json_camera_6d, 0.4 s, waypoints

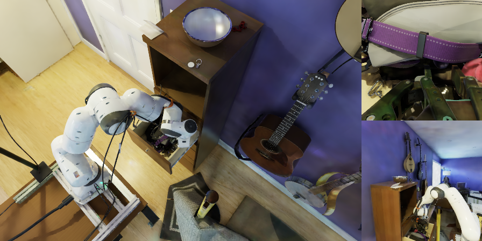R -32 104 1465, -23 22 95, 63 -71 32, 32. Camera 1327, 0 -45 -89
{"arm": {"position": [-0.032, 0.104, 1.465], "rotation": [-0.741, -0.671, -0.020, 0.631, -0.707, 0.320], "gripper": 0.032}}

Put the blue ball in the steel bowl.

{"arm": {"position": [-0.039, 0.100, 1.481], "rotation": [-0.718, -0.688, -0.104, 0.637, -0.710, 0.300], "gripper": 0.032}}
